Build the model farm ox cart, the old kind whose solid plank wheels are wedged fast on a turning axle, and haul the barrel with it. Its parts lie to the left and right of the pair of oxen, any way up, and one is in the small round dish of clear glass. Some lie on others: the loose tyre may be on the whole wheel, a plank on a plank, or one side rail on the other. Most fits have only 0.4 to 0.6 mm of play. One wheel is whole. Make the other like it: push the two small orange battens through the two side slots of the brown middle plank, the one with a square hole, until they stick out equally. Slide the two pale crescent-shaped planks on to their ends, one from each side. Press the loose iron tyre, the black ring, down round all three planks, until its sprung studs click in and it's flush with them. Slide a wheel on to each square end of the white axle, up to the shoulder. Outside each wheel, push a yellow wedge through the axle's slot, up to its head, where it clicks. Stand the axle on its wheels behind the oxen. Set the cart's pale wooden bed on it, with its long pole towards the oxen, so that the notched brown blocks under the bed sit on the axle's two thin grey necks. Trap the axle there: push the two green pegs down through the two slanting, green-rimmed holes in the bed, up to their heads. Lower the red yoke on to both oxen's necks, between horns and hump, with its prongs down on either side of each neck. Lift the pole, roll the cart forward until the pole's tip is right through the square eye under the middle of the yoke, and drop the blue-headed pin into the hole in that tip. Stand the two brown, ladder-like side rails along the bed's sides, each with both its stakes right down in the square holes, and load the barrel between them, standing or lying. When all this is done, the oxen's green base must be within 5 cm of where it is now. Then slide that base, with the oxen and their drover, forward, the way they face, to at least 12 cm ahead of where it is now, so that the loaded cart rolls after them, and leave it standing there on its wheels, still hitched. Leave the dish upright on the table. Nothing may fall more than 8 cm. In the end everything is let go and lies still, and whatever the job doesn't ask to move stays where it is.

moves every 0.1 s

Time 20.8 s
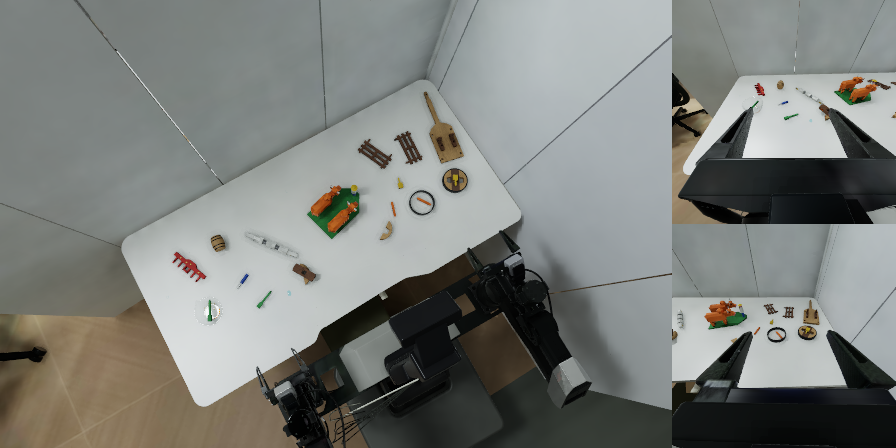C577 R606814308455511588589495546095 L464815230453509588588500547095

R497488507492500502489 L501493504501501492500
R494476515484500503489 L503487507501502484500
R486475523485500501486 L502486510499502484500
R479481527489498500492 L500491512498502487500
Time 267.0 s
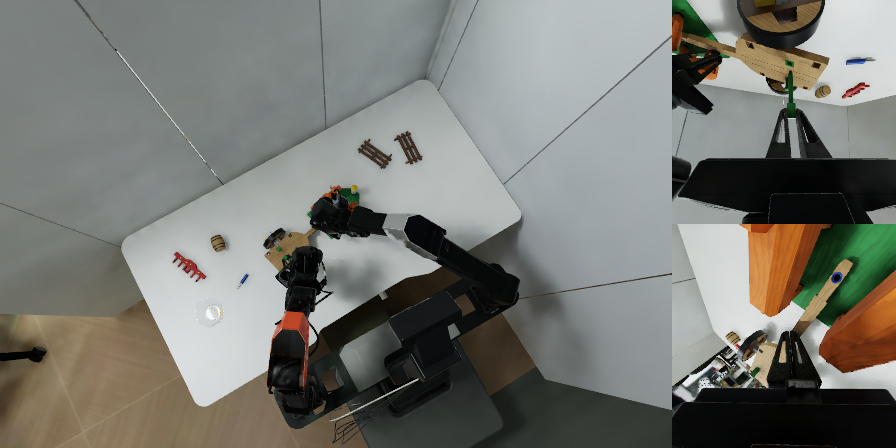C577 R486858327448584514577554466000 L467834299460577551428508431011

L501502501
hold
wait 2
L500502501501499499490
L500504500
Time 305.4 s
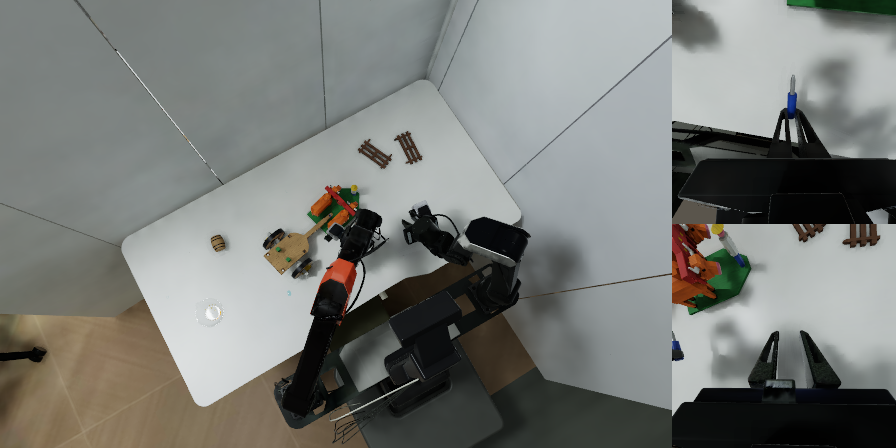C577 R560852332463572559590510543025 L520857304500600500566500575010

L508518502500505500491
L506516501500504500491
L506514501
L505511502500502500491
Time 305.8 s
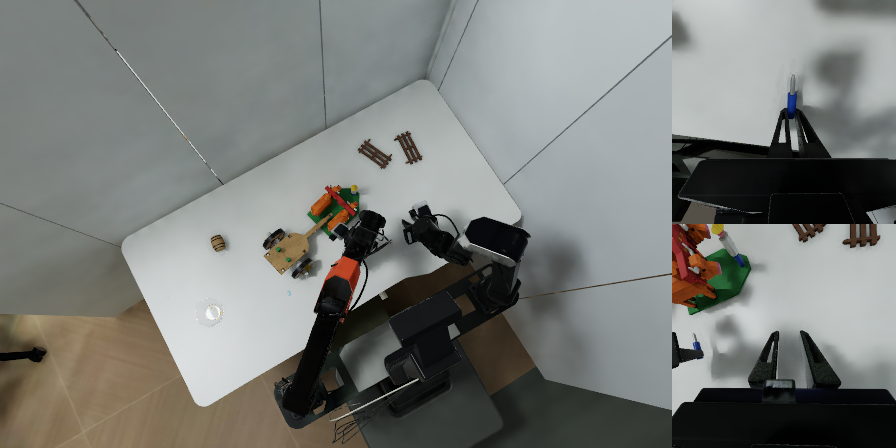C577 R560852332463572559590510543025 L523863304500600500570500572010

L504508502
L502505501
L500503502
L499504503
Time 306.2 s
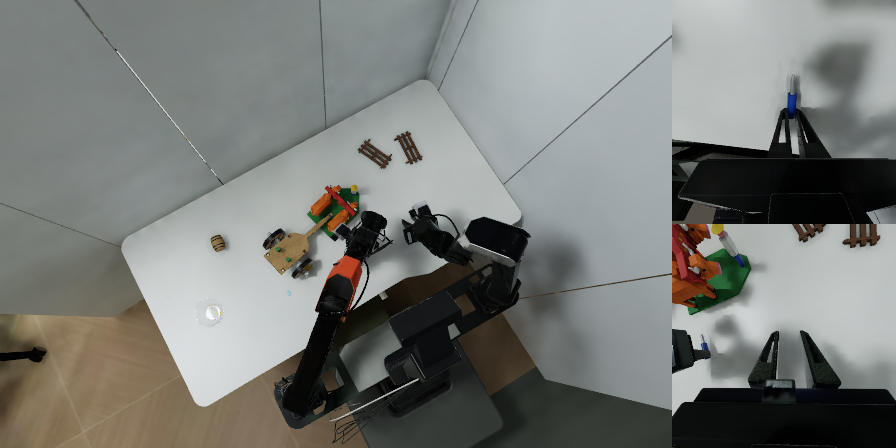C577 R560852332463572559590510543025 L524866304500600500570500571010

L498505503
L498506502
L498503501
L498500501
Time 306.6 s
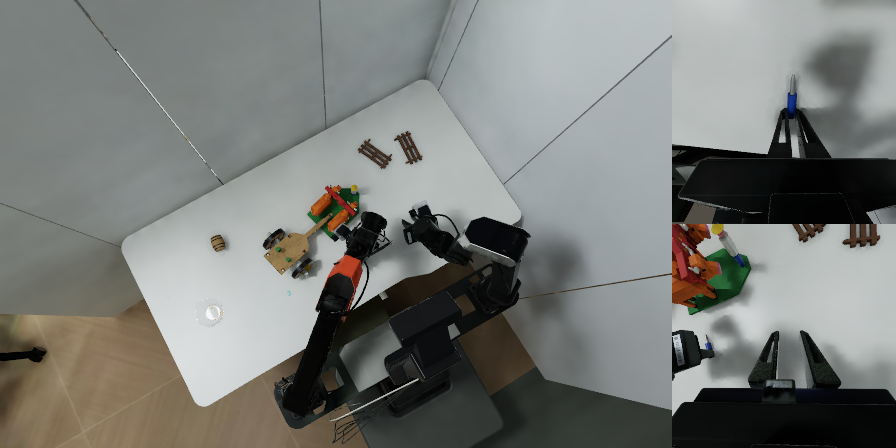C577 R560852332463572559590510543025 L524868305500600500571500571010

L498499502
L498499502
L498499502
L498500502
L498499501
L499499501
hold
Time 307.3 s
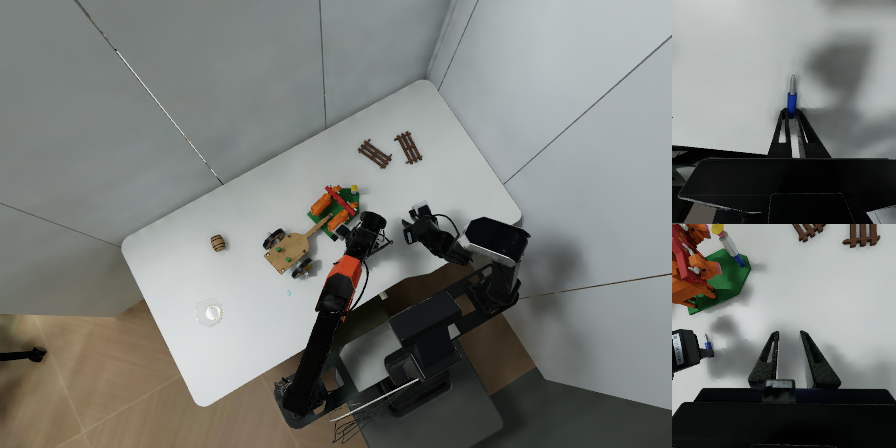C577 R560852332463572559590510543025 L524868305500600500571500571010

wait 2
L500499501501500500514
L500500500501500500513
L500500500500500500510
hold
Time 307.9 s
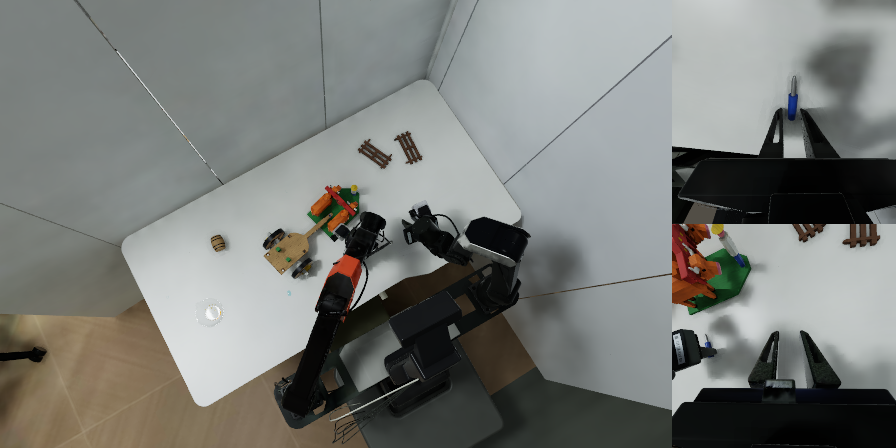C577 R560852332463572559590510543025 L523868305500600500571500571021

hold
hold
hold
L501485500
L502471500
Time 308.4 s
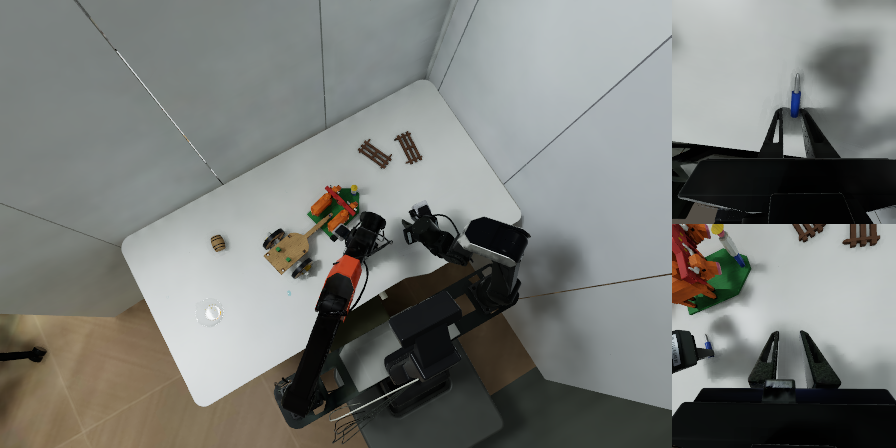C577 R560852332463572559590510543025 L523867304499600499571502571022

L494472502501494499505
L485477503502487498505
L478483503501483498509
L475486504501481499507
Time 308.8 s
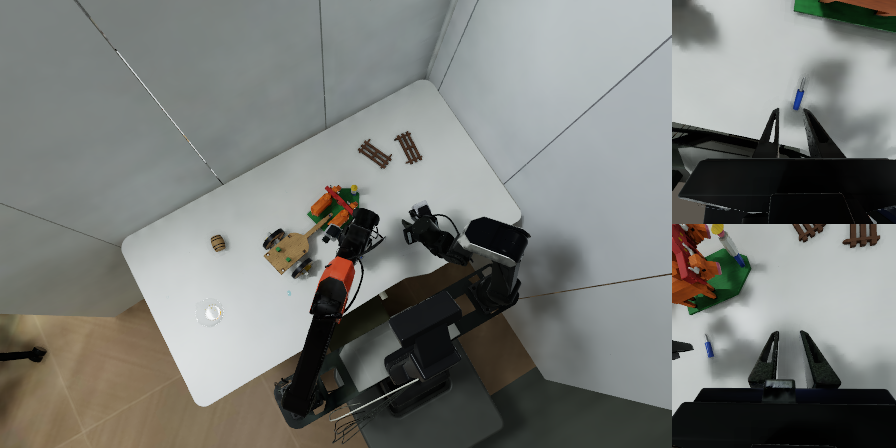C577 R560852332463572559590510543025 L518858305501600500557500582031

L475488505501480499509
L475488503501480498506
L474489503501480498509
L473488503501480499507
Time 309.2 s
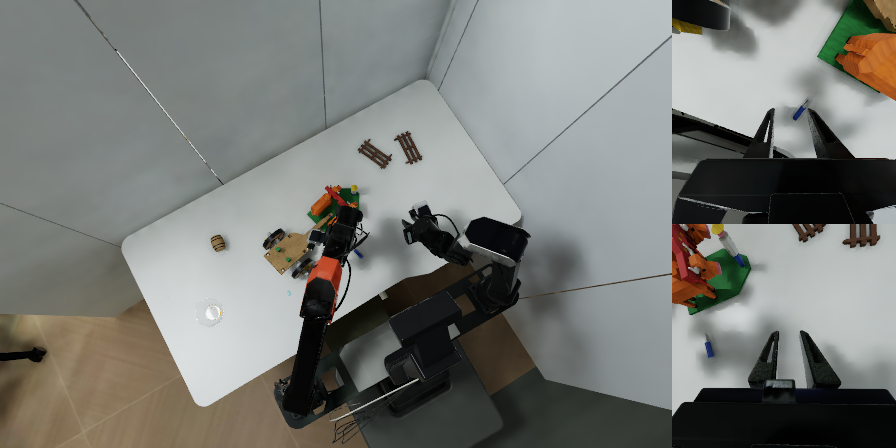C577 R560852332463572559590510543025 L508855306502600500531499595042

L474488504501480499510
L475489503501480498507
R490503489501496500500 L478490502501483498509
R480506478503492499500 L481491501501486499507
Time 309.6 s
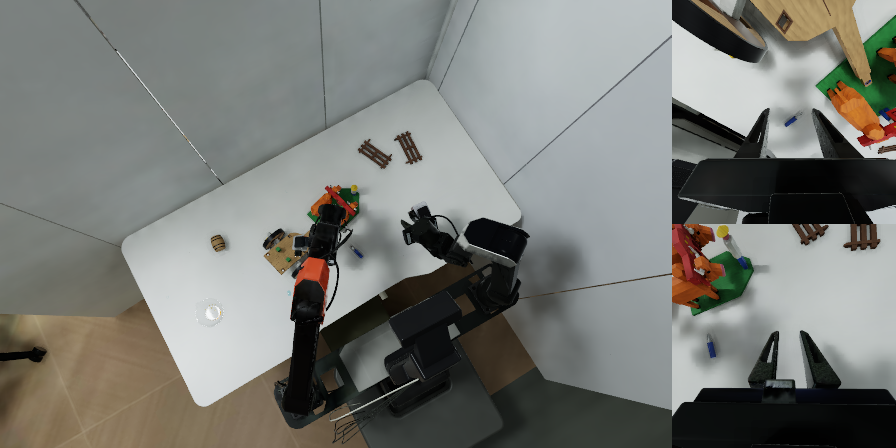C577 R557851331462571560589510545025 L499852307504600501506498600054

R474510470502489498500 L483492501500488499500
R482509478501492499500 L489494501500492499500
R481507480502493500500 L488495501500491500506
R477507476503492499500 L487494502501488499506
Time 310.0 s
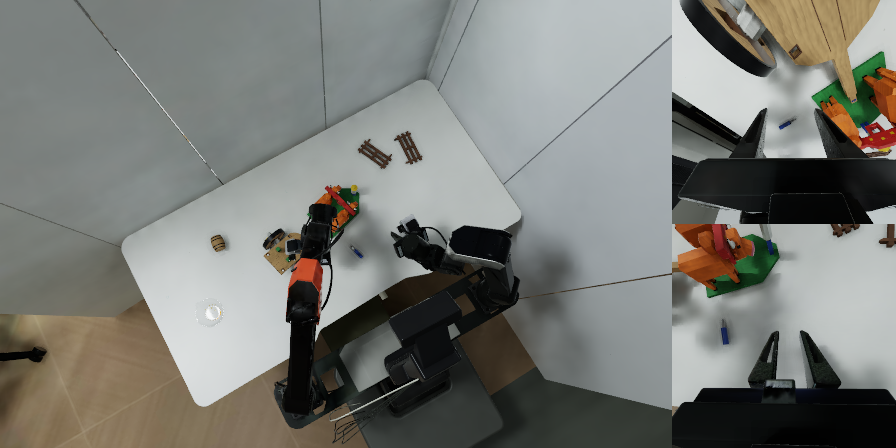C577 R550854322457569558584507554025 L495850307504600501492499600060

R472509470502490499500 L484493502501487499500
R480505481501493500500 L488494502501492499500
R480505481502494500500 L489494502500492499507
R477507477504494500500 L487494501500489499506
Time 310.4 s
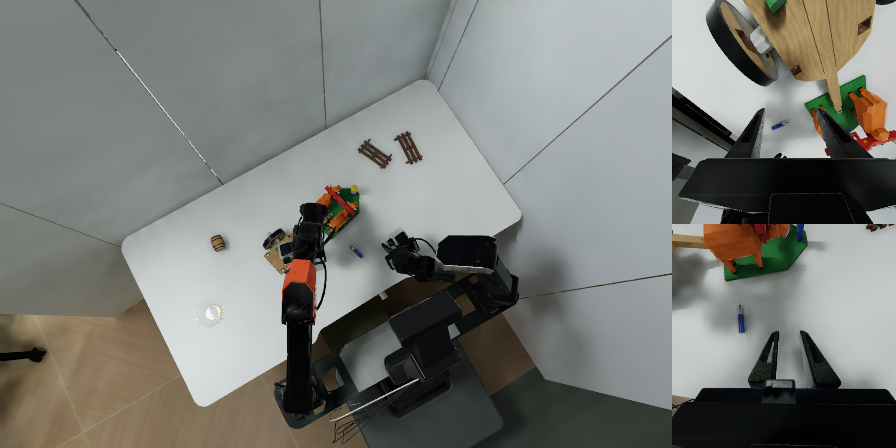C577 R542857314453568556579504562025 L490849307505600502479499598066

R471509470503492501500 L484494502501487499500
R482507480501494500500 L489495501501491499500
R481505481502495500500 L489494502501492499507
R477506477504495501500 L487494502500489499507
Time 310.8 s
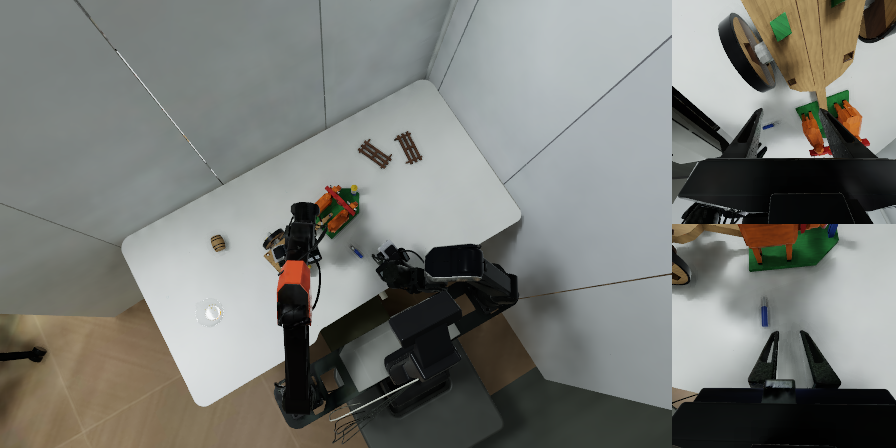C577 R534859306449565555574502567025 L485847308505600503465499594072

R471508470504493501500 L484494501500487499500
R483508480502495500500 L488496501500492500500
R491502491 L486494501500489499506
R498500498 L480492503501483498506
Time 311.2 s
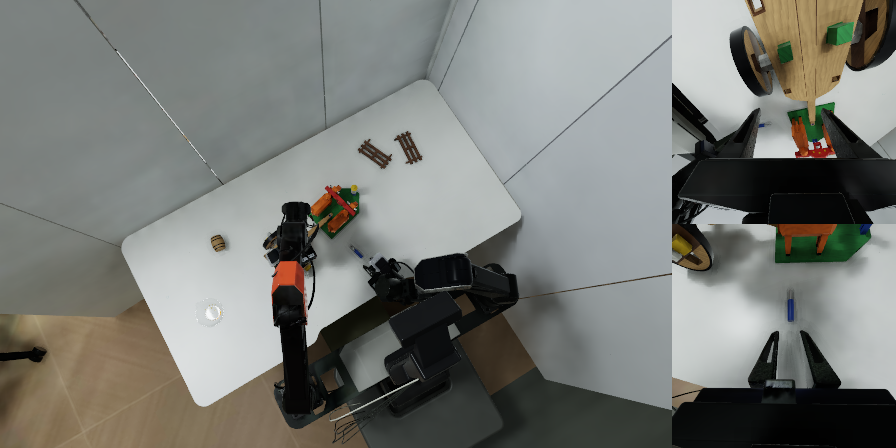C577 R529862299446564554570500571025 L480845308506600504450500587077

L477492503501482499509
L478493502500484499507
L483494501500487499500
L489501501500492499500
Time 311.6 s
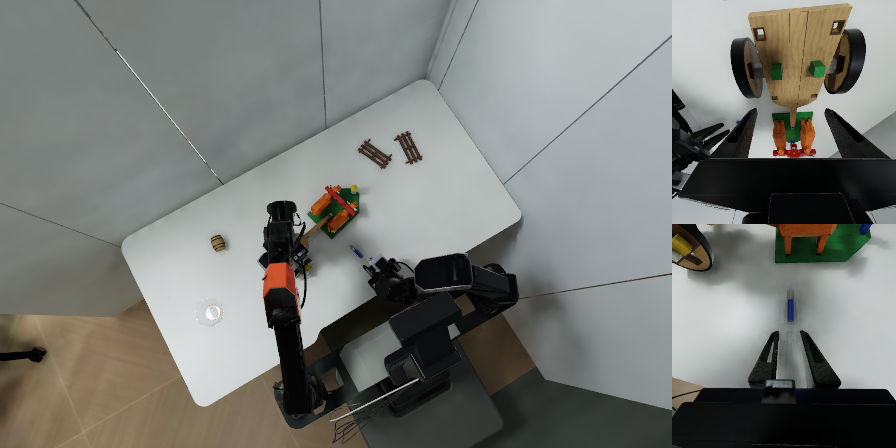C577 R529862299446564554570500571025 L473843309506600506433500575085

L494506500500496500500
L497508501500497500500
L498508500
L497508500500498499500
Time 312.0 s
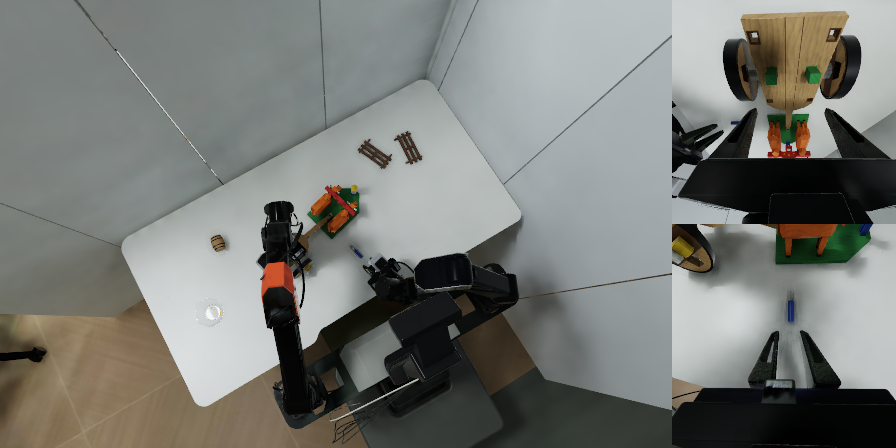C577 R529862299445564554570500571025 L471845310506600507431499572085

L497508499500497499500
L498506499
L499503499
hold
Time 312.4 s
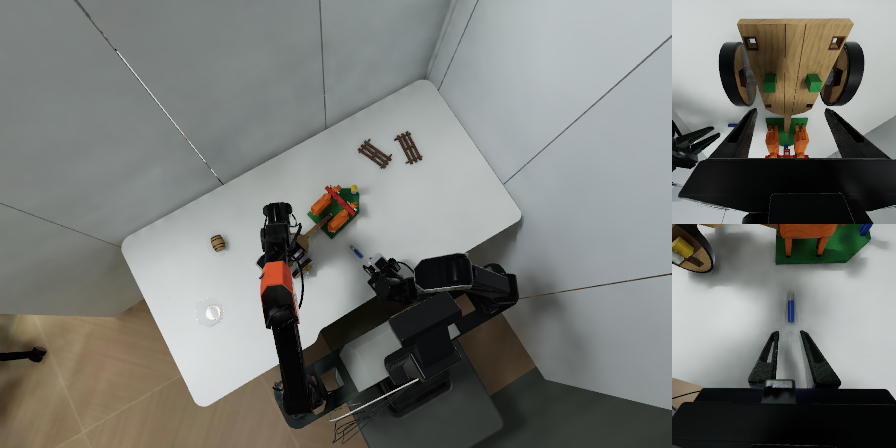C577 R529862299445564554570500571025 L470847310506600507430500571085

hold
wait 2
R497505505 L501508501499500500505
R494508510 L502513501499500500505
R494510512 L503515500
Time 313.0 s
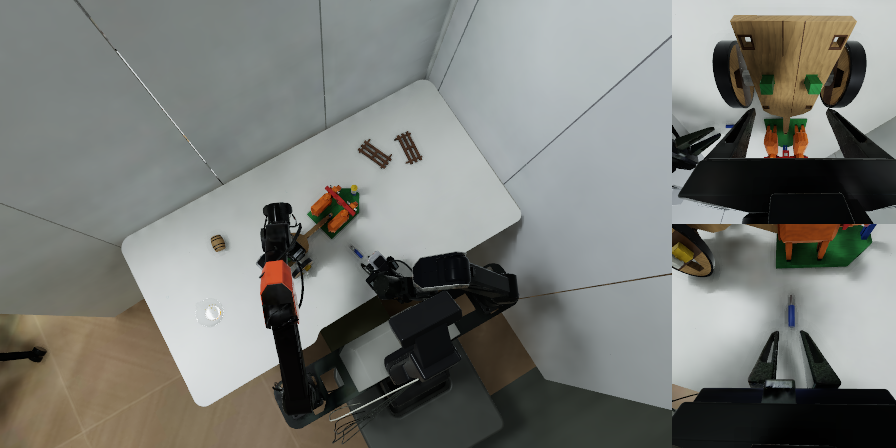C577 R527862301445563554570501571025 L470849310506600507429499571090

R496510510499501499500 L503515499
R496507507 L503512499
R497505505 L502508499
R498506504 L502507499
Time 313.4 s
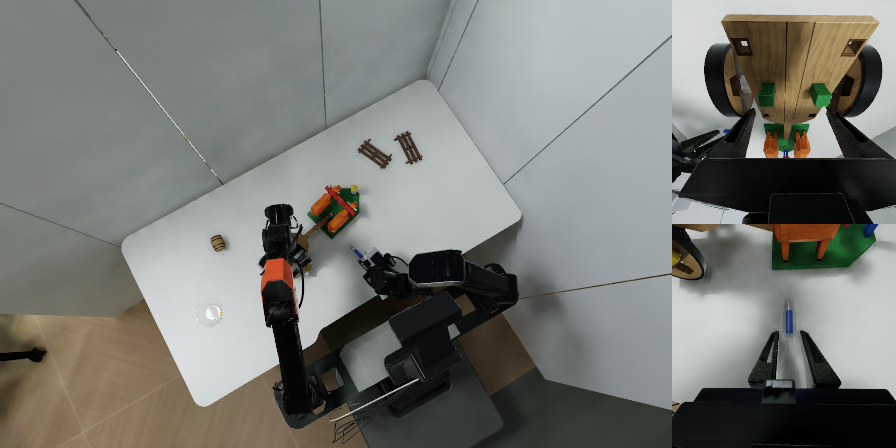C577 R525865304445564554571501570025 L471853310507600507429500570090

R497507504 L502508500
R496506505 L502509500
R496506505 L502510500
R498504503500500499475 L502507500499501501460
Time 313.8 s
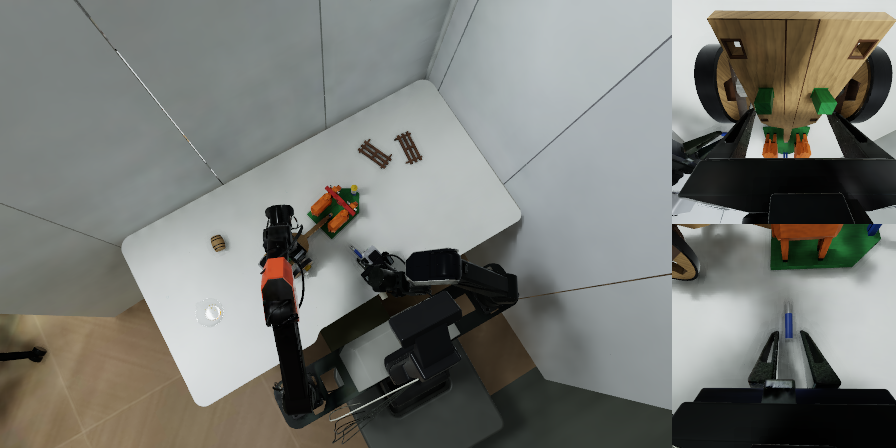C577 R524866305446564554571501570018 L471855310507600507429500570085

R500503501500500499475 L502504499499501501460
R500501500500500500488 L502502500500501501460
R501502500500500499492 L501502499500501500460
R501502500500500499492 L501502499499500500460
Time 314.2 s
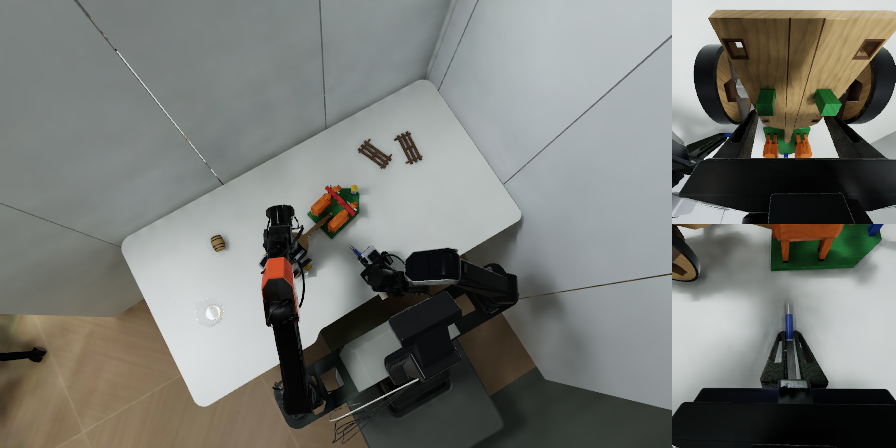C577 R524866306446564554571501570009 L471855310506600507429500571080

R500502500500500500492 L501502499
L501502500
R501502500 L501502499
L501502499
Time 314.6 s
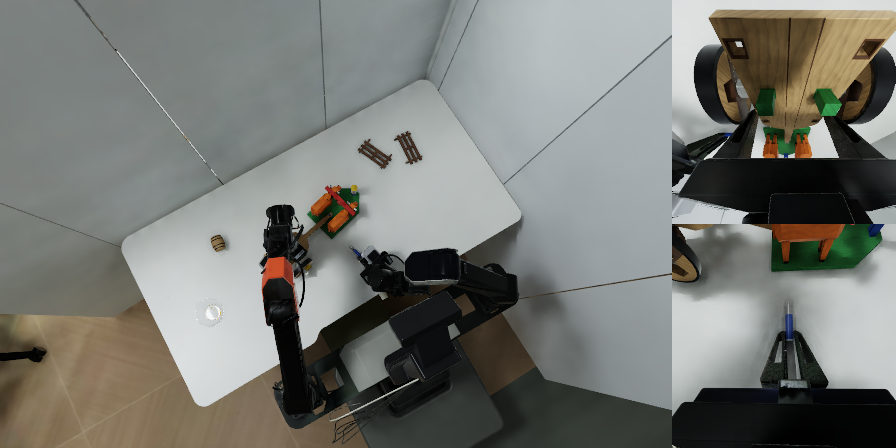C577 R523866306445564554571501570009 L471855310506600507429500571080

hold
hold
R501501500500500499514
R501501500500500499509
R501501500500500499505
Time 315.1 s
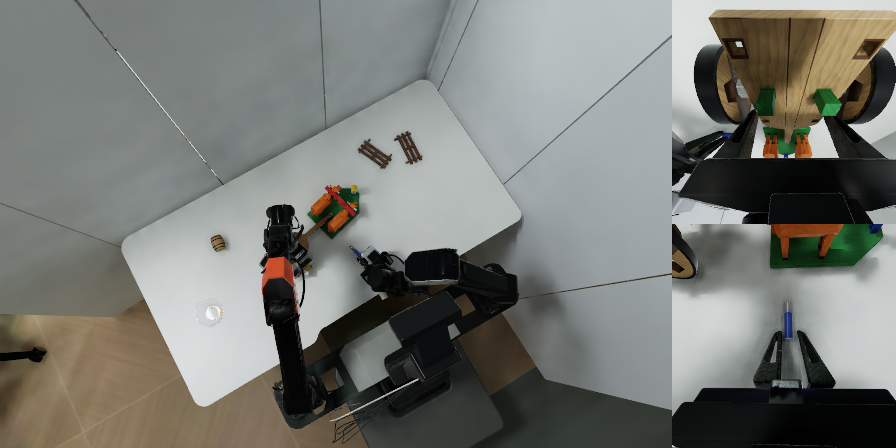C577 R524867305446564554571500570018 L471855310506600507429500571080

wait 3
R500500498500499500500
R501502496
R501502497500499500483
R501502498500499499483
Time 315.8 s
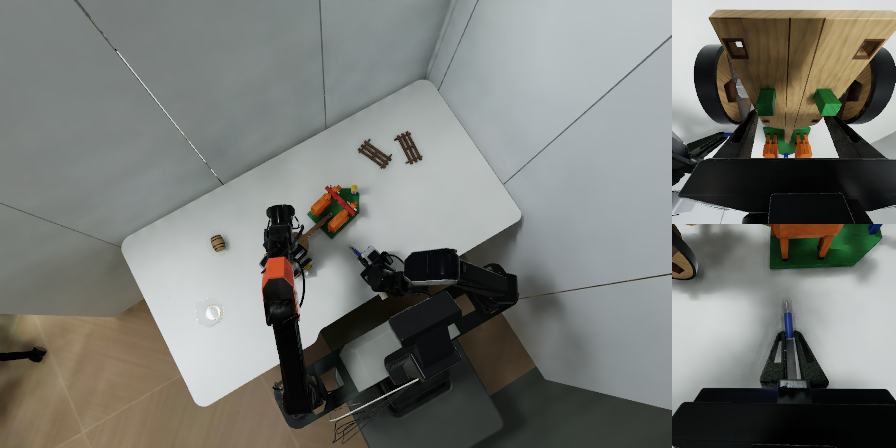C577 R524867306446564555571500570009 L471855310506600507429500571080

R501501498500499499491
R501501498500499500492
R501501498500499500492
R501502498
hold
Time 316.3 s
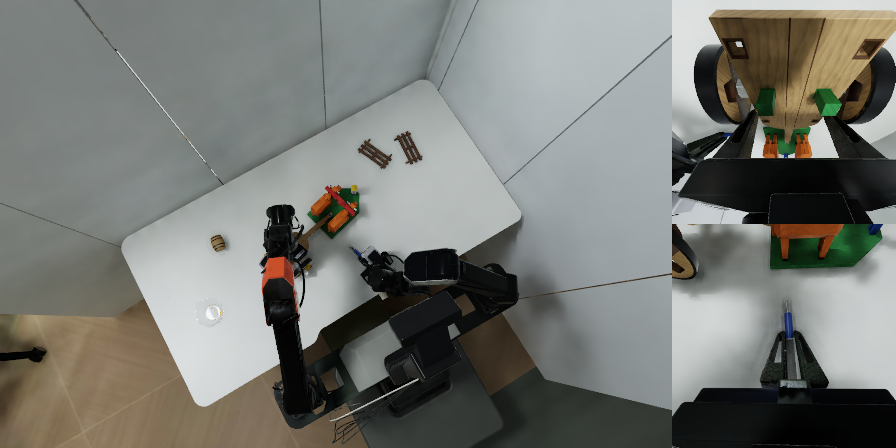C577 R524867306446564555571500570009 L471855310506600507429500571080

hold
hold
hold
hold
R500487500
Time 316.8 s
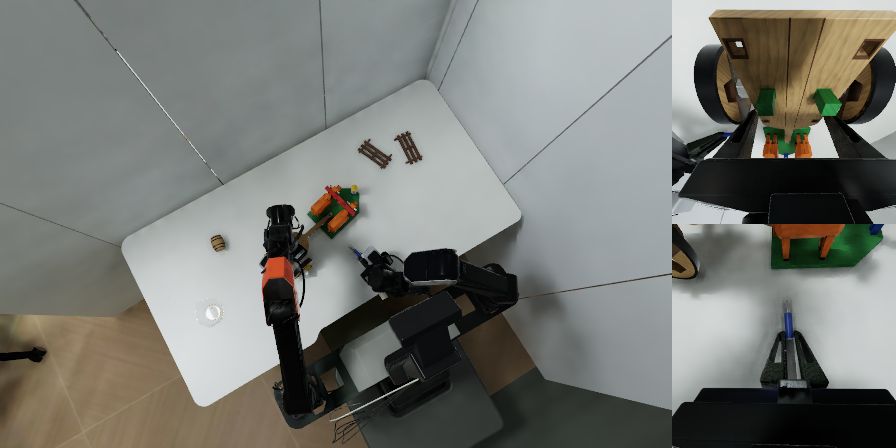C577 R524867305446564554571500571009 L471855310506600507429500571080

R499472501
R498462505496504503492
R492454510493507508492
R492454512493508508492
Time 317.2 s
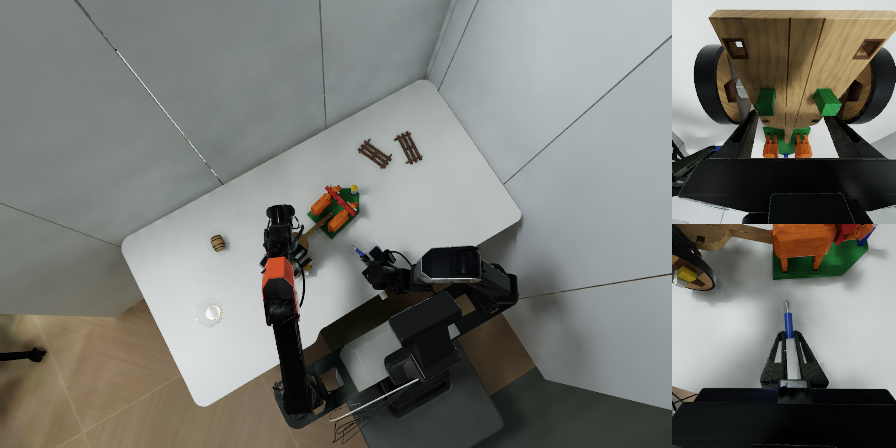C577 R525856305448568551573505568009 L471855310506600507429500571080

R493455515492509507492
R493455516491509507492
R492453517492509508492
R491457522490511508492
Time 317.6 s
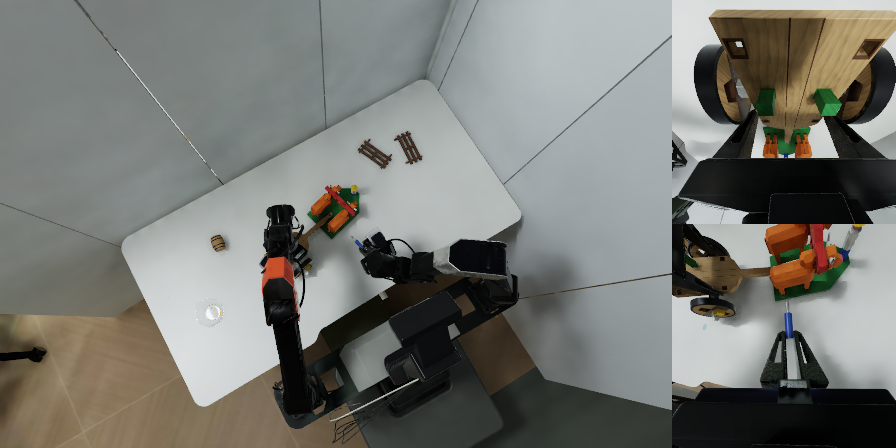C577 R523842309449572546579519558009 L471855310506600507429500571080

R490461527488512508492
R493473523494509506492
R496483516493510506492 L500500500501500499490
R498490511488512506492 L500499501502500498490
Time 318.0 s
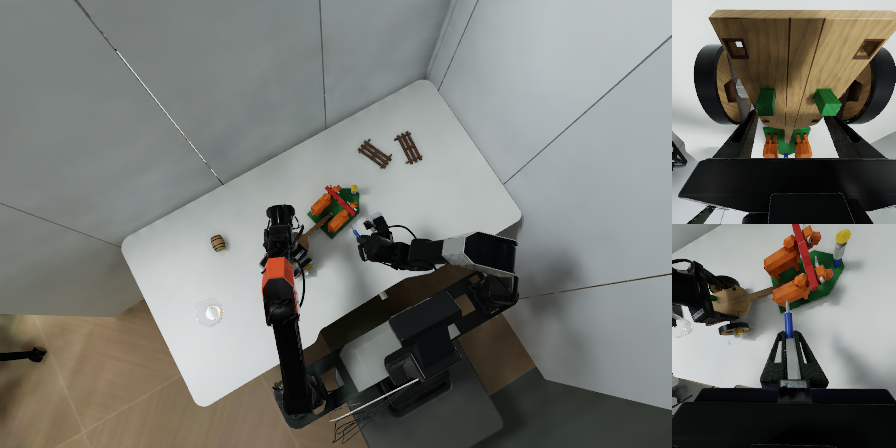C577 R521835314449574543583531546009 L471855310506600507429500571080

R496489515488513507492 L500499501503500497490
R495489516488513507492 L500499501503500497490
R496491516488513506492 L499498500503500497490
R496491516488514506492 L499498500503500497490
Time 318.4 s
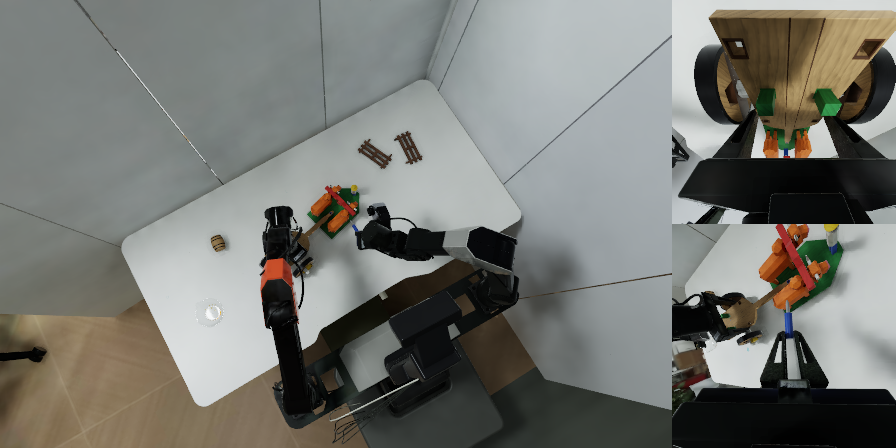C577 R520833318450579535586546521009 L472855311510599511429500571080

R496492516487514506492 L499498500503499497490
R496492516487514506492 L500498501503499497490
R496493518488514506492 L500498501503500497490
R496493518488514506492 L499498500504500497490
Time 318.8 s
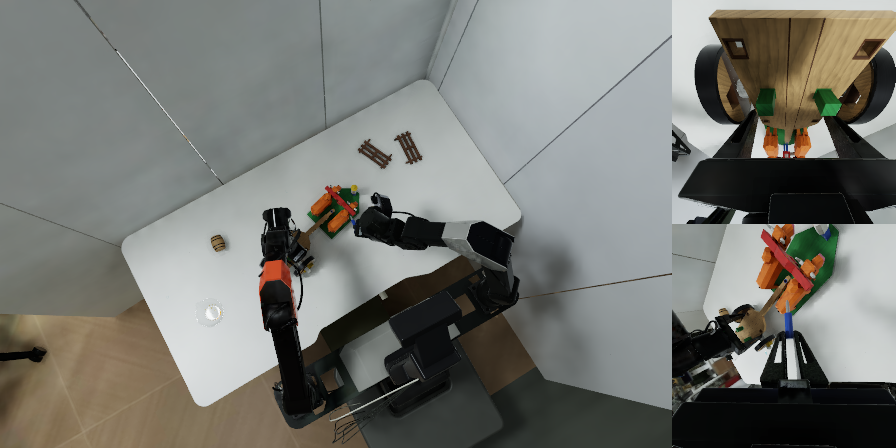C577 R519832322450582528584553495009 L473855312514598515429500570080

R497494518488514506492 L499498500504500497490
R496494519488514505492 L499498500503500497490
R496495519488514505492 L499498500503500496490
R496495519488514505492 L499498500504500497490
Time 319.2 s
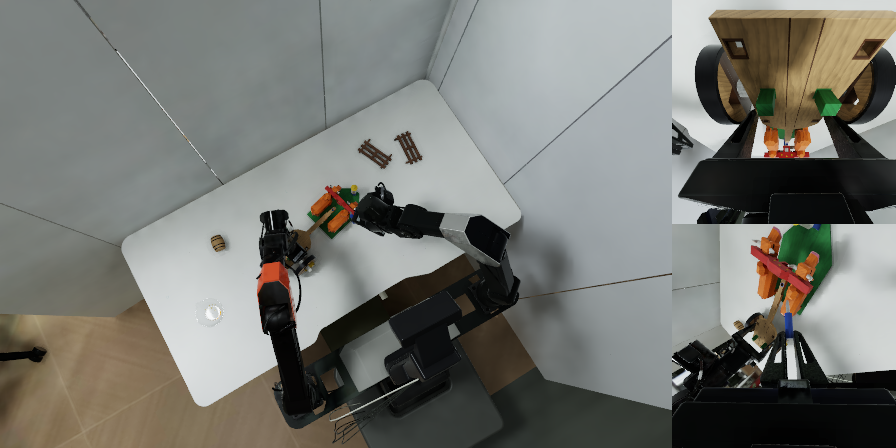C577 R517832326449584520578555469009 L473854312519596520429500570080

R497495518488514505492 L499498500504500497490
R496495518488514505492 L499497500504500497490
R497495518487514505492 L499498499503499497490
R497496518487514504492 L499498499503499497490
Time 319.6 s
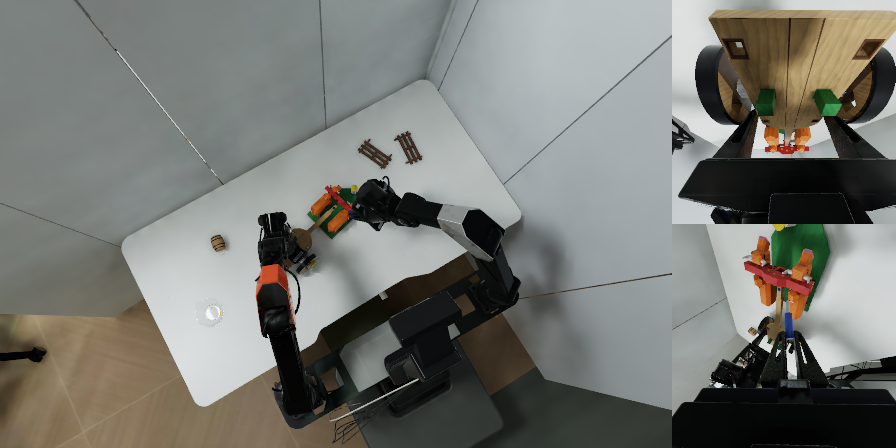C577 R516832330447584512567550445009 L474854313523594525429499571080

R497496518488514504492 L498498499
R497495517488513504492 L497498498
R498495516488513504492 L497498499
R497495517488514504492 L498498499
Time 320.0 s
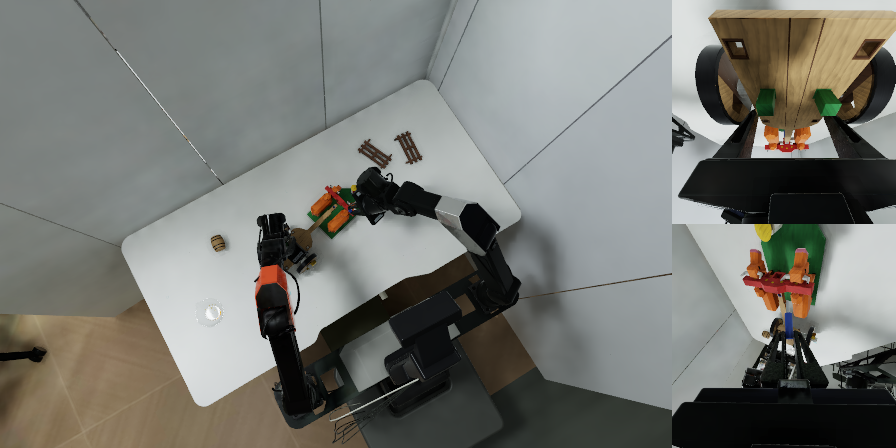C577 R515831334445583505553539425009 L474854313525593526429499570080

R497496516487514504492 L498498499
R498496515487513503492 L498498499
R498496518487513503492 L498499499
R496496521487513503492
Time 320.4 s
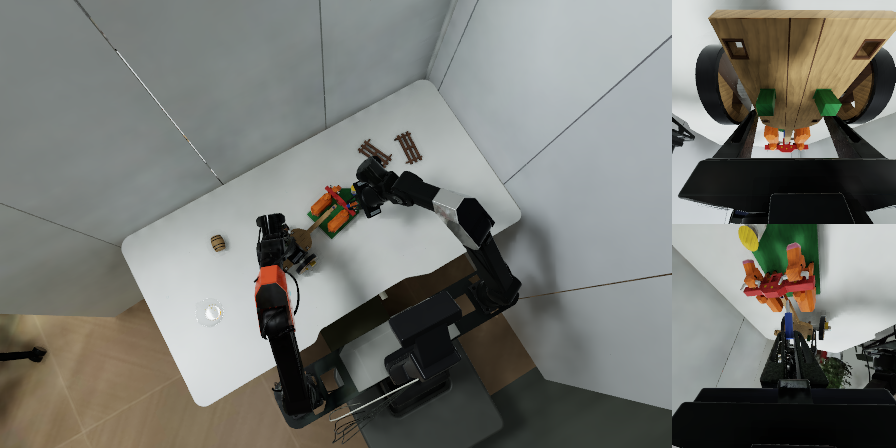C577 R513831338442581496537522410009 L474854313525594526429500570080

R495496525487513503492
R495497528487513503492
R496497525487513502492
R497498521487513502492
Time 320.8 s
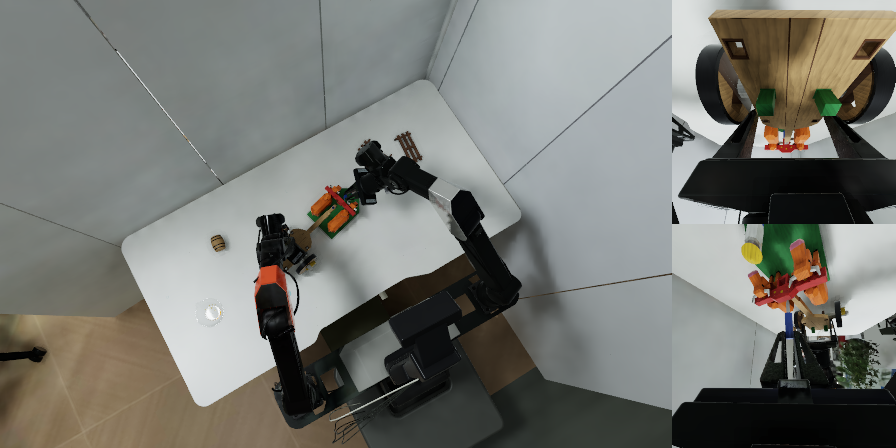C577 R511831344439578489521502402009 L474854313525594525429500570080

R497502516490510502492
R499505515494507502492
R500503511497505501492
R501502508
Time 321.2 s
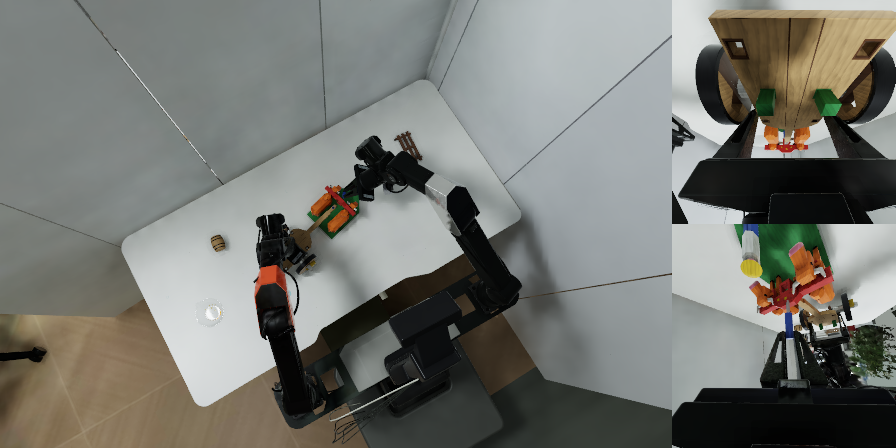C577 R511835347438577485513492401009 L474854313525594525429500570080

R500502506
R501503505
R502504505
R502504505
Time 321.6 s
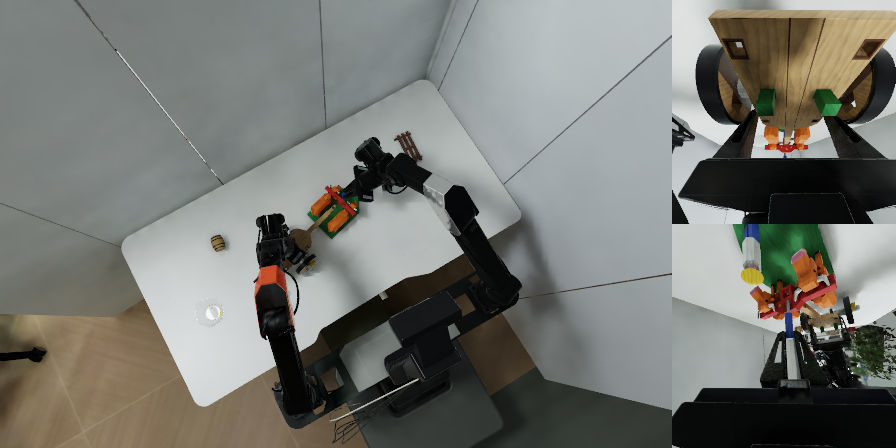C577 R510838347437577486513492401009 L474854313525594525429500570080

R502502505
R501499505
R501497505
R501496506
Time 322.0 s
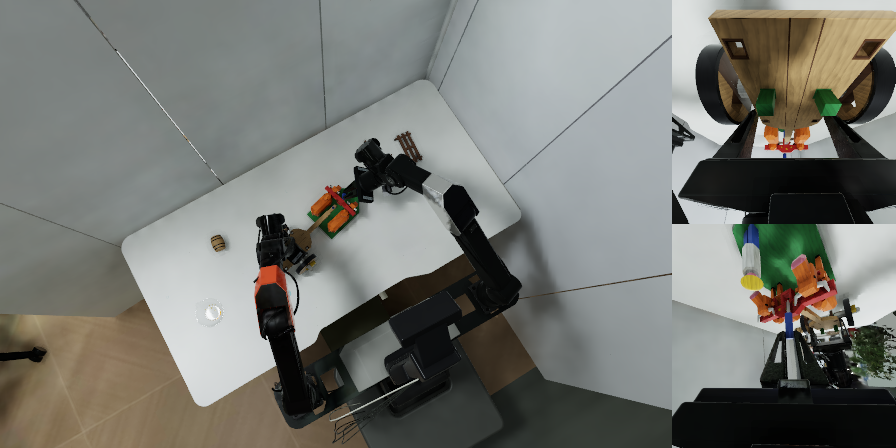C577 R510839347437577486513492401009 L474854313525594525429500570080

R501496506
R501496506
R501495506
R501496504
R500497503
R500497502
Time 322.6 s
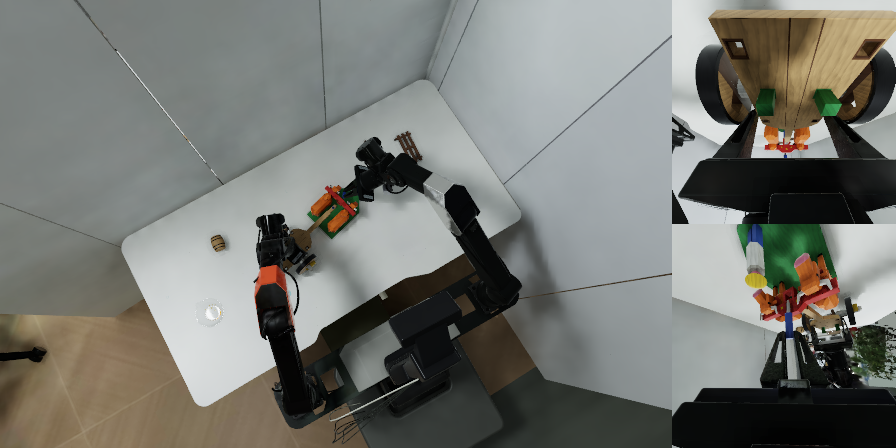C577 R511838348437576487512493401009 L474854313525594525429500570080

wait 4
L503500502
L506500504500501500490
L506500504
L507501504
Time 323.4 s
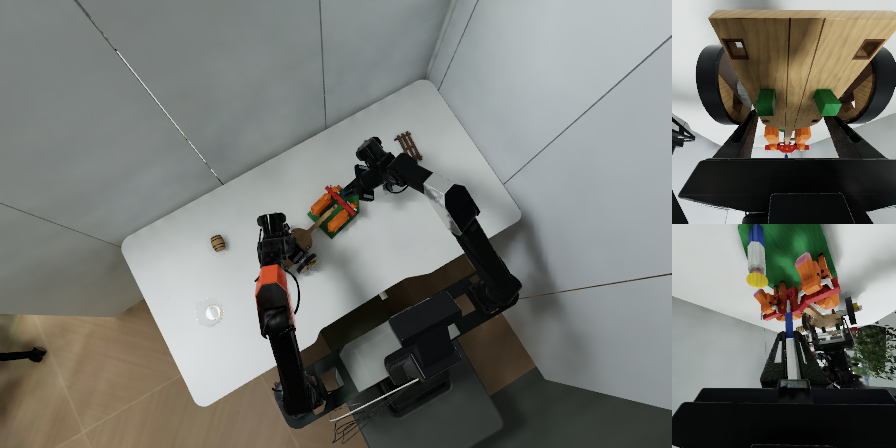C577 R511838348437576487512493401009 L474854313524594525429500571080

L507501505
L506501504
L506501504
L507501505
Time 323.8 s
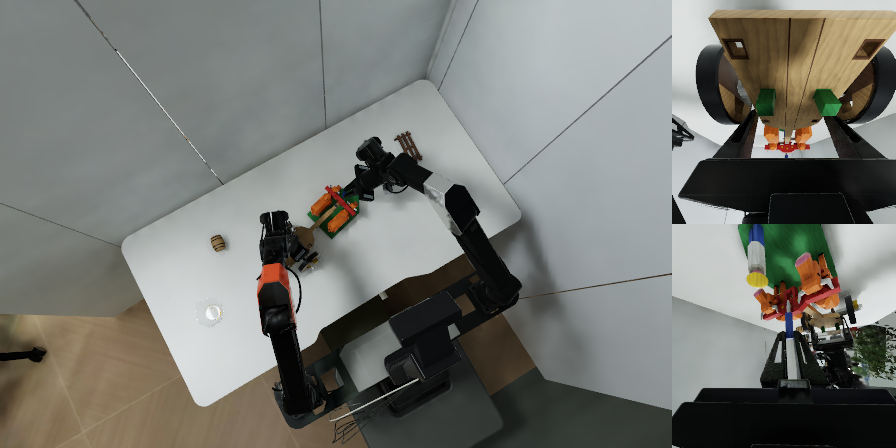C577 R511838348437576487512493401009 L476854315524594525429500571080

L506500504
L505501502
L503500500
L502500500
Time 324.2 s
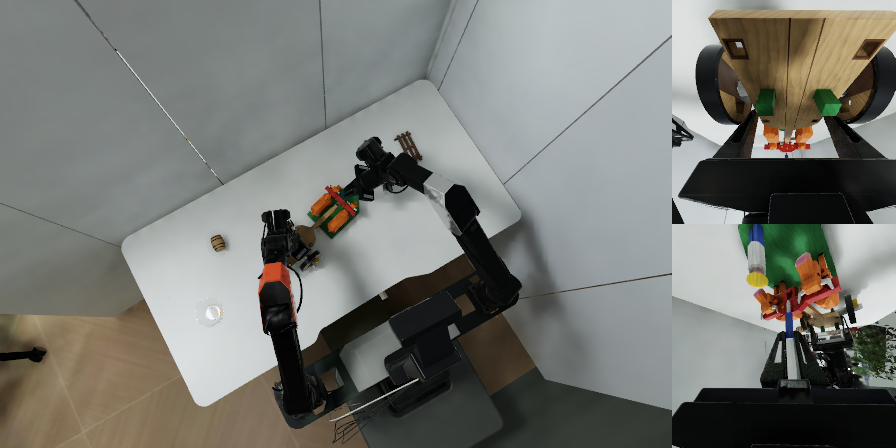C577 R511838348437576487512493401009 L477854315524594525429500571080

L502501500
L502500500
L502500500
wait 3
L504500503
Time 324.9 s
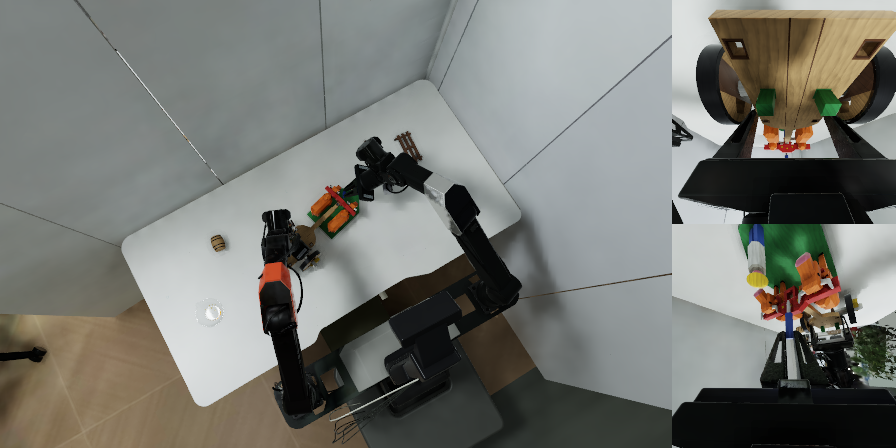C577 R511838348437576487512493401009 L477854315524594525429500570080

L507500506
L506500505
L505501505
L505500505
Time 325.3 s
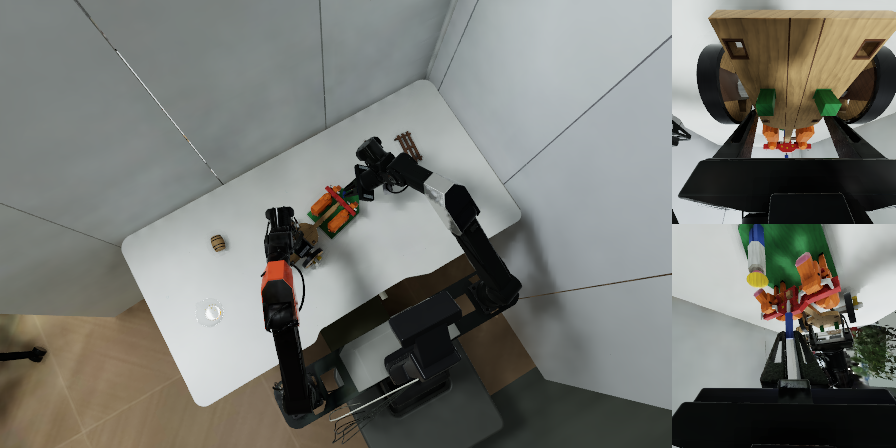C577 R511838348437576487512493401009 L479854317524594525429500570080

L506500505
R499500499502499500492 L506500505
R498500497504499500492 L506500506
R497500496504499500492 L506500506
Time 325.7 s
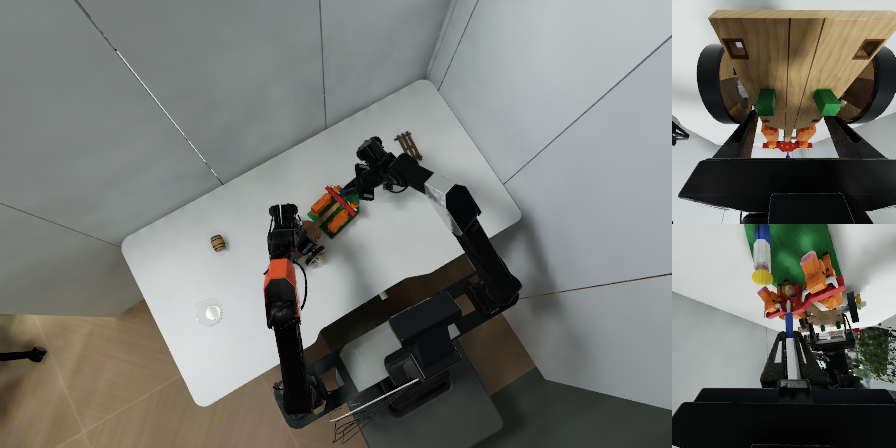C577 R511837349436576490511496401009 L481854319524594525429500570080

R498502495 L504500504
R498502496 L502500501
R499502497
R499502498
R499502498
R499502498
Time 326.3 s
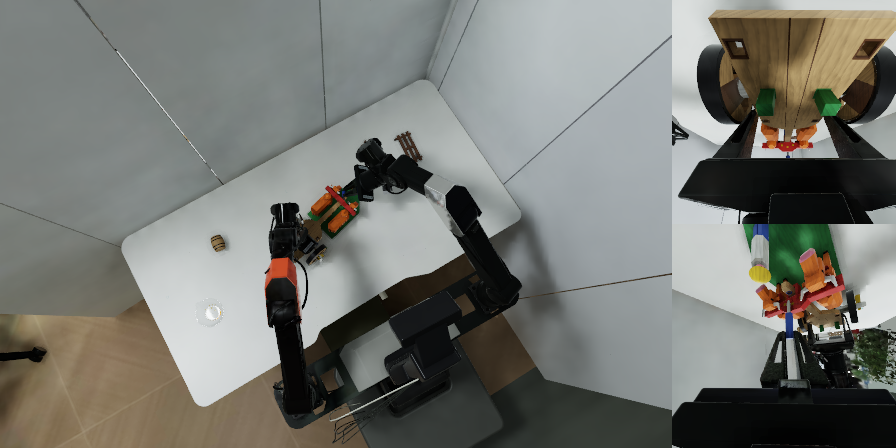C577 R510837349436576490512497401009 L482854320524594525429500571080

R500501498
hold
hold
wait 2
R501503502
